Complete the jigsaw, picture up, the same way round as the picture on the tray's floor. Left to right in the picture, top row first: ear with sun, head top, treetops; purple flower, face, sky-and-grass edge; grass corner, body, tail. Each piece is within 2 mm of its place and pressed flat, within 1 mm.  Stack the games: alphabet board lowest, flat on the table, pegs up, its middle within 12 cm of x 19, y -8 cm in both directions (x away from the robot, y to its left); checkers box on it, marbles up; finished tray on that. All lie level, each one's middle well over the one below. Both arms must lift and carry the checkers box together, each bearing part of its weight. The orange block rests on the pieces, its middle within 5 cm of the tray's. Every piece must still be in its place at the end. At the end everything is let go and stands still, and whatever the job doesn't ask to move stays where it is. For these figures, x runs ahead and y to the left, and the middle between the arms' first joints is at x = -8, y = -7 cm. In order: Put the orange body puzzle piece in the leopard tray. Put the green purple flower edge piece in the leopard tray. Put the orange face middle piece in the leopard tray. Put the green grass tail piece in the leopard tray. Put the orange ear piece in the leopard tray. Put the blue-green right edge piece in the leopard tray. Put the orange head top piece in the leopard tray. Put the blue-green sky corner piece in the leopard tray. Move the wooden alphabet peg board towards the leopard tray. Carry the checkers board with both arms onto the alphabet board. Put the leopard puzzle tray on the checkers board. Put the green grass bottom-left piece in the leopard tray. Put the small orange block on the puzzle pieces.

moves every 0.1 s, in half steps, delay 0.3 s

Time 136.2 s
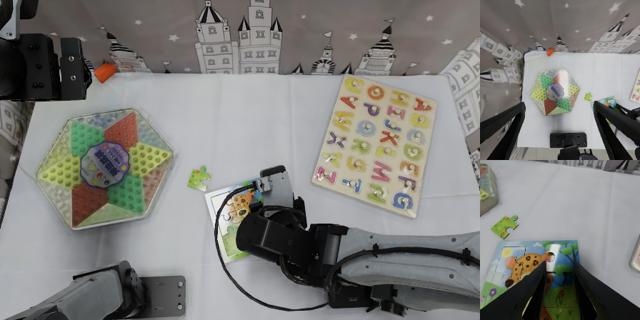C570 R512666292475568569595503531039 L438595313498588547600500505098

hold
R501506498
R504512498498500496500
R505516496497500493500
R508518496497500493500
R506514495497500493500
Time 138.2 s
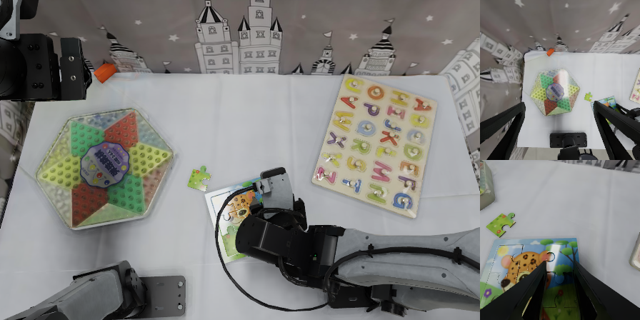C570 R513668292477569569595501531039 L438595313498588547600500505098

R502502504498502499500
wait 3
R496498502
R496498502
R496498502
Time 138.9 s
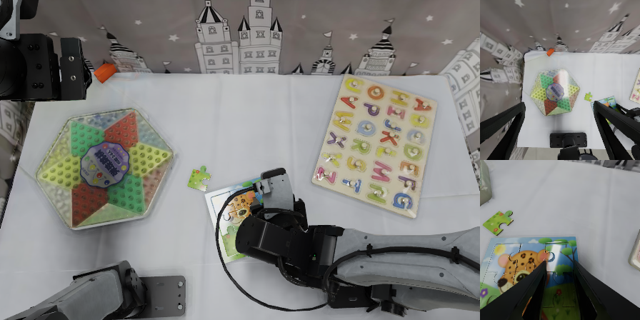C570 R513669292478569569595500531039 L438595313498588547600500505098

R496498502
hold
hold
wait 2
R498500496
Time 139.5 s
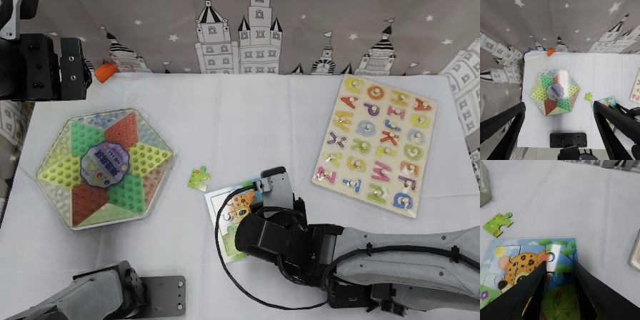C570 R513668292478569569595500530039 L438595313498588547600500505098

R496498495500498500500
R496498495
R498498496
hold
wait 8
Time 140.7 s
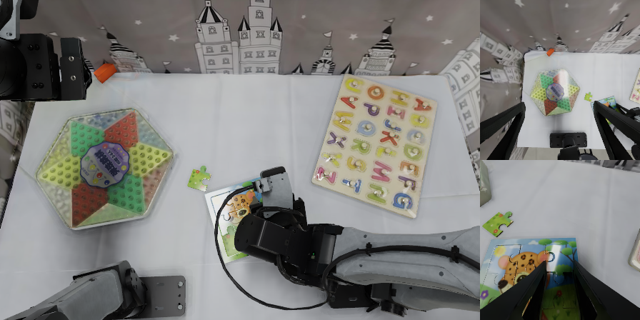C570 R513668292478570568595500530039 L438595313498588547600500505098

hold
hold
R500496500
hold
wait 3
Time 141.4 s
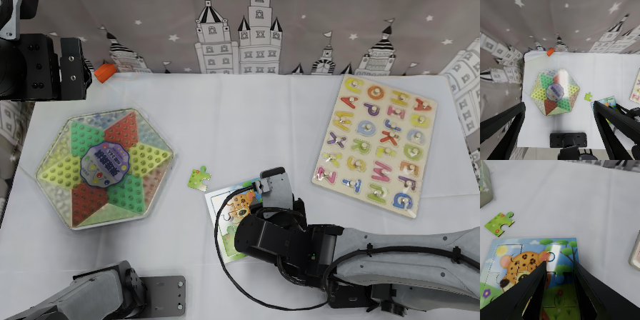C570 R513668292478570568595500530039 L438595313498588547600500505098

R500502503
R499502504500502497500
R499502504
R499502504
R503506502
R506508502
R506506502
